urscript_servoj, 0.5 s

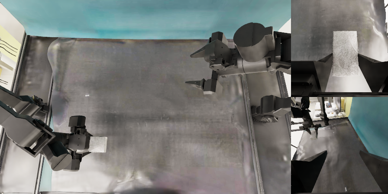R joints 0 69 74 -44 0 0, 74 -129 288, 17 76 -63, 98 -21 0, 86. L joints -52 75 41 -34 -18 -36, -136 228 68, 0 -47 -88, -100 1 -1, 51. Camera -170 -4 791, 29 2 -96, 2 -100 -2
servoj([-0.0058, 1.2037, 1.2965, -0.7702, 0.0051, -0.0009]) # right
rq_move(0) # right
servoj([-0.9007, 1.3038, 0.7136, -0.5939, -0.3061, -0.6199]) # left
rq_move(103) # left

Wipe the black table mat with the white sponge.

servoj([-0.6933, 1.4437, 0.8535, -0.5815, -0.2175, -0.4372]) # left
rq_move(125) # left
